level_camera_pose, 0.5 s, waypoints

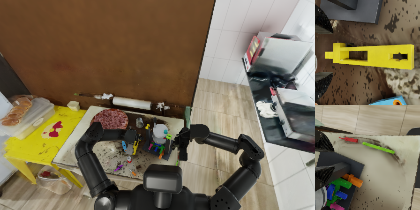R 150 1002 508, -11 98 18, -99 -12 4, 25. L -154 1143 677, 9 87 48, -98 0 18, 68. Camera 1207, 1 73 68, 100 -2 0
R538750377489598518401488504025 L462786419509587548402500518068

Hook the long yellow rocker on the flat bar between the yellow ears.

R538751377 L462797423509587549402500518069
